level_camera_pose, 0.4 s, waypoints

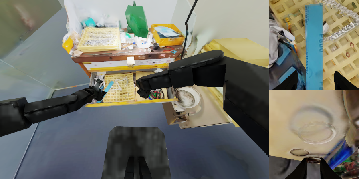R 92 550 260, 26 94 -21, 83 -10 54, 17. L -245 498 285, 19 76 62, 88 16 -46, 48. Base. Camera 568, 0 85 52, 100 0 0
R523637315526594479583490554017 L439625321519576562588516454048 B500500500

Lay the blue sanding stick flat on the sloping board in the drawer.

R522629316525594479583490554012 L439625321518576562587516454049
